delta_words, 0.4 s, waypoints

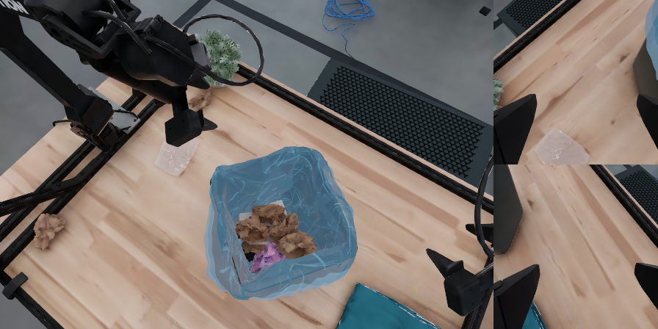R 323 516 94, -32 74 60, 88 0 47, 79. L -77 457 319, 54 83 15, 21 4 -98, 79. Camera 710, -1 91 41, 100 1 0

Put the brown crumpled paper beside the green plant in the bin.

R right 0 tipaway 0 open 1 L left 68 down 110 away 94 ccw 27 tipright 1 open 1
